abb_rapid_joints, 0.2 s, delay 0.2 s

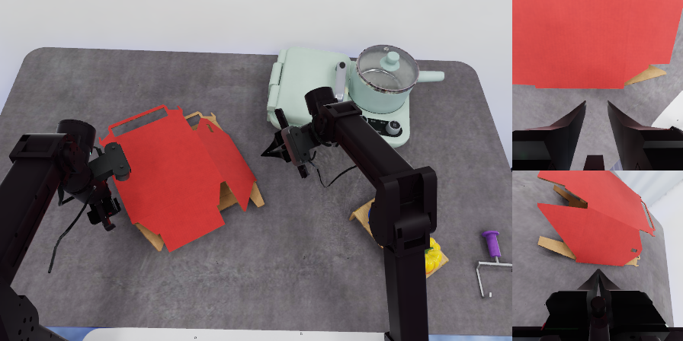R joints 14 135 113 -49 -47 -106, 471 -57 67, 1 77 -64, 79 38 47, 0. L joints 0 96 80 -69 7 61, 319 279 111, 6 -11 -99, -88 -48 0, 36. Camera 0 2 850, 48 -4 -88, -2 -100 3
T_ROB_R: MoveAbsJ [14.5,135.1,112.8,-49.0,-46.8,-105.7], vmax, fine, tool0;
T_ROB_R: g_MoveTo 0.0;
T_ROB_L: MoveAbsJ [-0.1,96.4,80.2,-69.5,6.9,60.6], vmax, fine, tool0;
T_ROB_L: g_MoveTo 35.6;

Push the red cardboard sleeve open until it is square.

T_ROB_R: MoveAbsJ [15.1,137.7,115.9,-49.9,-45.6,-107.0], vmax, fine, tool0;
T_ROB_L: MoveAbsJ [3.3,97.5,80.4,-70.9,5.2,64.5], vmax, fine, tool0;
T_ROB_L: g_MoveTo 36.0;
